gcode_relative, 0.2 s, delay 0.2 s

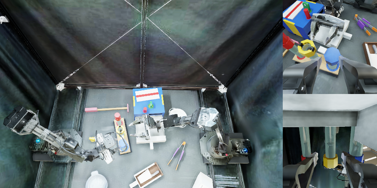R 82 60 115, -17 98 -5, -98 -17 1, 50. L -17 129 202, 42 -63 -65, -85 -52 -5, 35. Camera -223 13 1228, 44 -1 -90, 1 -100 2

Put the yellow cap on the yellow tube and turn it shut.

T1 G91 G1 X0.0 Y0.0 Z0.0 A0.0 B0.0 C0.0 S49.9
T2 G91 G1 X7.8 Y28.8 Z-1.5 A6.4 B2.3 C-5.2 S36.3
